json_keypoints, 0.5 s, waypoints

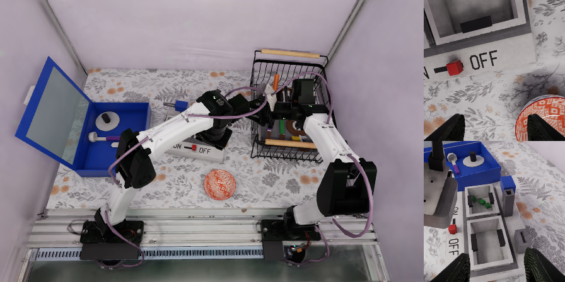R 349 -151 248, 33 85 -42, 93 -37 -1, 37. L 270 -28 177, 20 4 -98, -42 -90 -12, 45. Camera -165 8 937, 50 -4 -87, -2 -100 4
{"right": {"points": [309.6, -252.9, 298.5, 323.0, -140.8, 248.8, 375.9, -161.9, 248.2]}, "left": {"points": [245.9, -32.9, 294.1, 256.2, -56.9, 172.6, 283.2, 1.7, 180.7]}}

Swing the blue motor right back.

{"right": {"points": [309.5, -252.9, 298.5, 322.5, -140.7, 248.7, 376.2, -162.2, 248.0]}, "left": {"points": [424.8, 113.8, 304.4, 423.8, 50.4, 197.4, 472.4, 93.6, 191.3]}}
